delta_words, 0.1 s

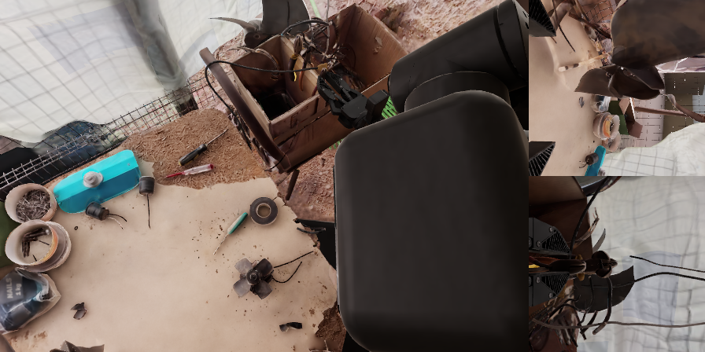R 171 778 583, -56 5 83, 83 1 56, 21. L -107 630 -155, -93 25 27, 27 -1 96, 108. Camera 816, 0 94 35, 100 0 0

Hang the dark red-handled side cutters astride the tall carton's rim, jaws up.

R right 1 near 1 tipaway 0 open 24
